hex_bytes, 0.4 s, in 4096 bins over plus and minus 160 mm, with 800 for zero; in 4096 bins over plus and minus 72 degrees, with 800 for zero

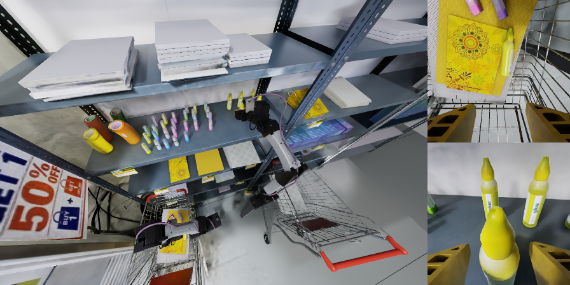R 168 509 637, -41 27 87, 91 0 42, 58. L -273 1147 21, 3 100 9, 96 -5 27, 50. Camera 970, 0 80 60, 100 0 0

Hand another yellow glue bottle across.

7FF8037FB8017FC80699A9BA73B25E89885B77F581
